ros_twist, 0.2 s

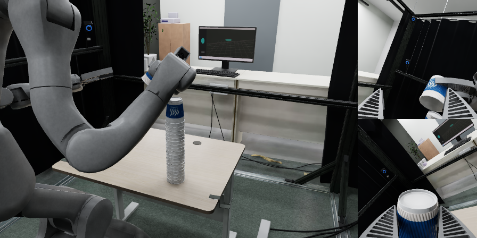R 484 -209 458, 79 59 -18, 36 -67 -65, 66. L 426 -21 452, 66 -73 18, -74 -58 34, 99. Camera -447 -720 682, 84 39 -36, 42 -91 -1

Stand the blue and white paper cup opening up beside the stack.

right_twist: {linear: {x: 0.000, y: -0.002, z: -0.010}, angular: {x: 0.36, y: 0.26, z: -0.10}}
right_gripper: {position: 0.065}
left_twist: {linear: {x: 0.033, y: -0.137, z: 0.020}, angular: {x: -0.12, y: -0.21, z: -0.41}}
left_gripper: {position: 0.098}
